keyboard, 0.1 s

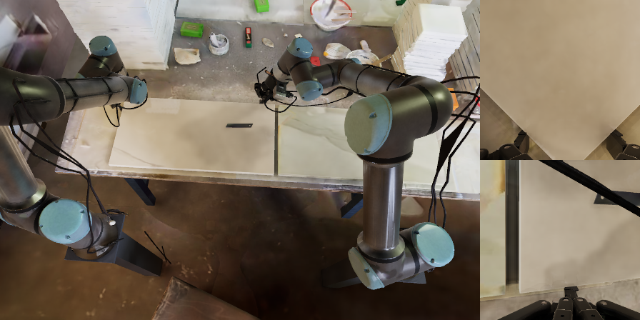R 95 1046 764, -34 94 2, -94 -34 5, 0. L -432 1060 759, -1 100 0, -74 0 -67, 88. Camera 1064, 1 90 43, 100 -1 0

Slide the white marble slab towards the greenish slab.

R> r1 w1 L> a2 r1 w1 x1
